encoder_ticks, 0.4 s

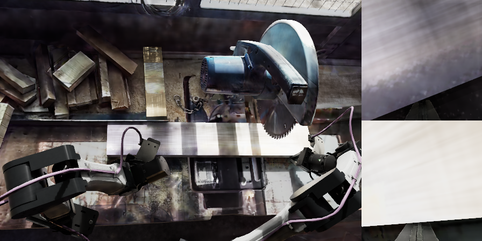R joints -36 141 110 -63 -28 -35, 410 -431 25, 22 42 -88, 1 -91 -42, 0. L joints -51 91 27 -1 -27 -43, 235 61 20, 59 -1 -81, -4 -100 -2, 0. Camera -10 -6 968, 41 0 -91, 30 -95 13
1635,3648,3296,1330,1731,1654,0,1465,3085,2353,2040,1737,1564,0

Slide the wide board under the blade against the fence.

1632,3653,3301,1322,1731,1653,0,1476,3076,2348,2066,1719,1567,0
